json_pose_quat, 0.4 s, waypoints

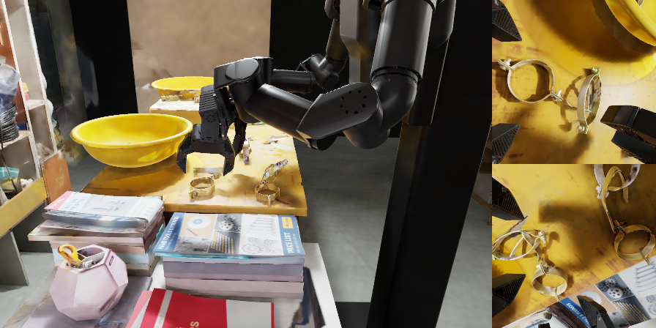R 383 -45 76, 26 50 -82, 49 66 56, 69. L 429 100 64, 15 -44 -89, -99 -13 -11, 99. Camera 291 1002 459, 3 -93 -37, -100 -3 1
{"right": {"position": [0.383, -0.045, 0.076], "rotation": [0.052, 0.288, 0.911, 0.292], "gripper": 0.069}, "left": {"position": [0.429, 0.100, 0.064], "rotation": [0.115, 0.722, -0.650, 0.209], "gripper": 0.099}}

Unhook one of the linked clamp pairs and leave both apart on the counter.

{"right": {"position": [0.416, -0.042, 0.048], "rotation": [0.048, 0.160, 0.966, 0.196], "gripper": 0.070}, "left": {"position": [0.437, 0.082, 0.035], "rotation": [0.156, 0.714, -0.658, 0.180]}}
